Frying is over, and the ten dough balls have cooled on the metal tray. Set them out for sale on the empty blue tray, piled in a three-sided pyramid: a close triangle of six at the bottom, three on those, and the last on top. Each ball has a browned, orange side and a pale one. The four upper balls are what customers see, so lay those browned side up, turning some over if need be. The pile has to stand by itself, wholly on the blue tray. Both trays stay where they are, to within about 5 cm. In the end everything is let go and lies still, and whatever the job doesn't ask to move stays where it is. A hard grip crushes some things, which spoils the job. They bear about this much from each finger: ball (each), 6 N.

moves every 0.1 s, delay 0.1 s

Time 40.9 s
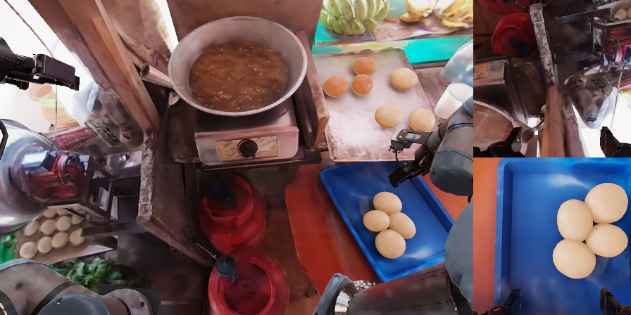C562 R606680326500600500408500461088 L415590335504589546400500508087

R532462567500460500500
R534468570500460500500
R535473573500460500500
R535477574500462500500
R536480575501464500500
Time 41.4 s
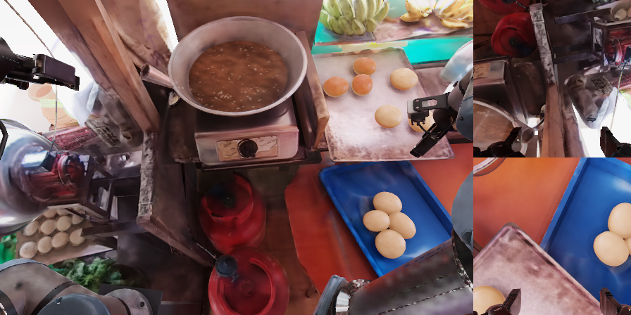C562 R616669346500600500432499427088 L415590335504589546400500508087

R533486570501469500500
R531491564501473500500
R524499550500480500500
R517506538500485500500
R511507524500490500500
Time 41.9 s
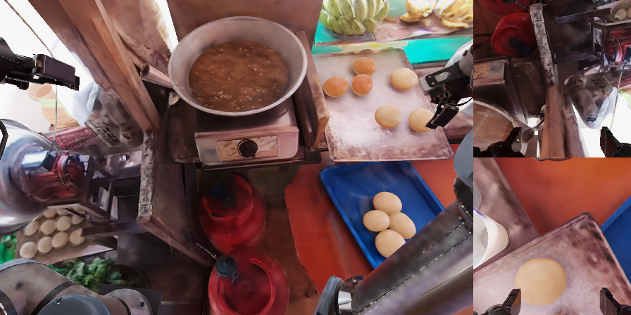C562 R626665366500600500457500410088 L415590335504589546400500508087

R506506515500494500500
R503503508500497500500
R501501504
R500500503
hold
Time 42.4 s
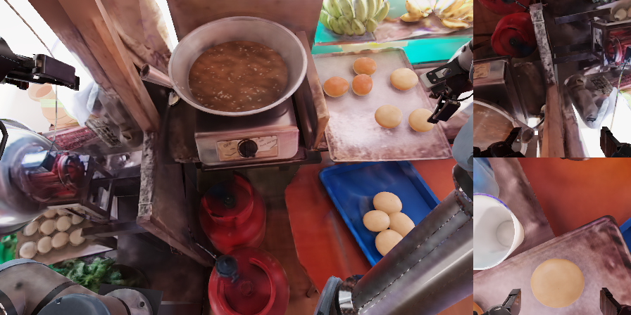C562 R628667371500600500463500407088 L415590335504589546400500508087

hold
hold
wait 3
R501509499
R501518499
R501531499
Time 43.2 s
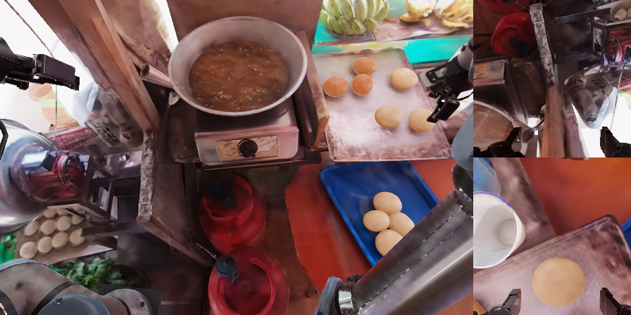C562 R628667371500600500463500407088 L415590335504589546400500508087

R501541498
R501540498
R501537498
R501527499500500500473
R500518499500500500473
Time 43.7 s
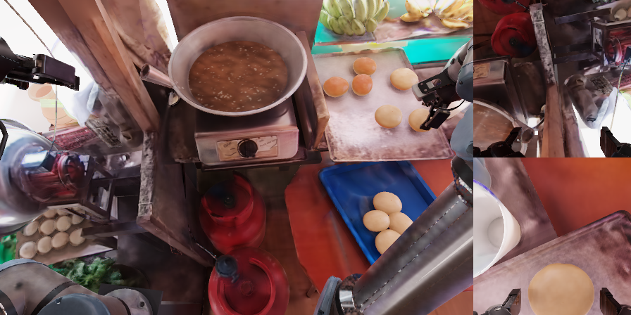C562 R628677371500600500463500407088 L415590335504589546400500508087

R500511499500500500473
R500507499
R500505499500500500481
R500504498
R500494498
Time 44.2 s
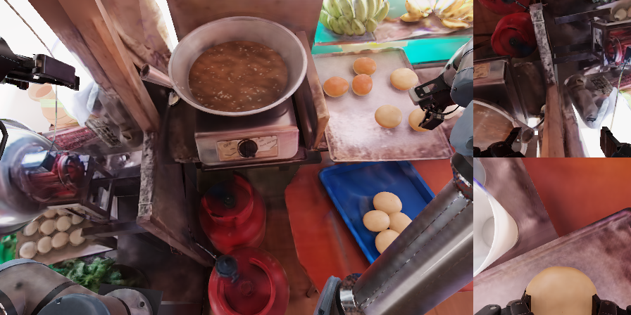C562 R628681371500600500463500407061 L415590335504589546400500508087

R500483499
R500466499
R501450500
R501448501
R501452501
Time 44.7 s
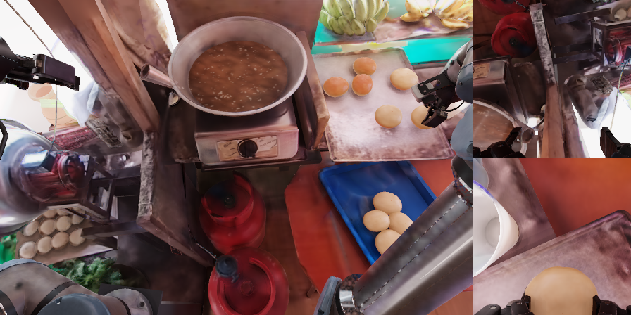C562 R628675371500600500463500407061 L415590335504589546400500508087

R501465500
R501476500
R501485500
R501490501
R501493501
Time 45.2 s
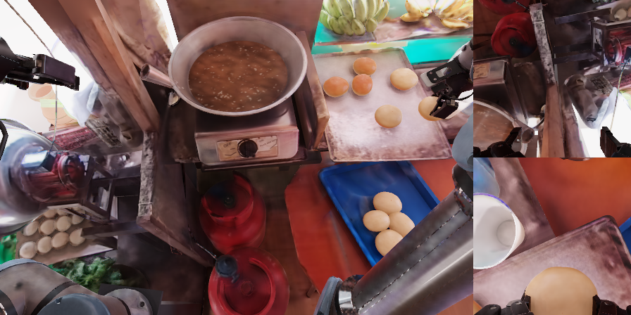C562 R628666371500600500463500407061 L415590335504589546400500508087

R501495501
R501497501
hold
hold
hold
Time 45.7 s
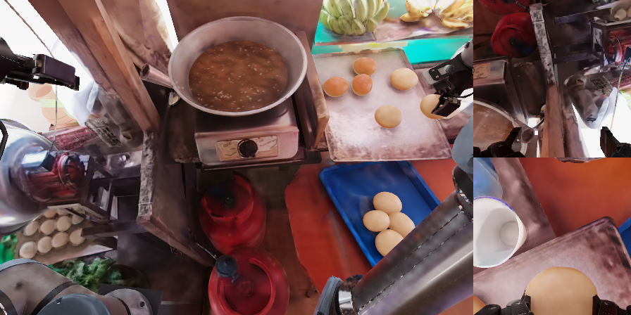C562 R628665371500600500463500407061 L415590335504589546400500508087

hold
hold
hold
hold
R499502499
R499502499
R499502499
R499502499
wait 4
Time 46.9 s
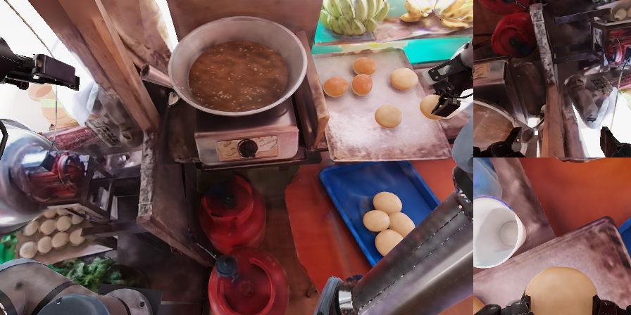C562 R628665371500600500463500407061 L415590335504589546400500508087

hold
R499493494
R498486488
R487484469
R476482452500501500500
R461493435500503500500
R450502424500504499500
R441514418500506499500
